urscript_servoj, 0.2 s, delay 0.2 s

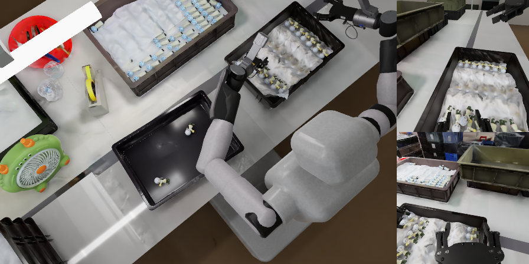R joints -13 44 49 -97 20 41 57, 439 -520 267, 88 22 -42, 24 -97 1, 70. L joints -51 -1 64 -68 -32 38 -24, 472 -254 134, 21 -78 -59, -96 -26 0, 52. Camera 105 368 1387, 21 -16 -96, -62 -78 0
servoj([-0.2272, 0.7713, 0.8536, -1.6966, 0.3499, 0.7223, 0.9908]) # right
rq_move(0) # right
servoj([-0.8969, -0.0142, 1.1235, -1.1800, -0.5598, 0.6662, -0.4103]) # left
rq_move(66) # left

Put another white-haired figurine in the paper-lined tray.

servoj([-0.9217, 0.0853, 1.1518, -1.2570, -0.5480, 0.6563, -0.4916]) # left
rq_move(61) # left
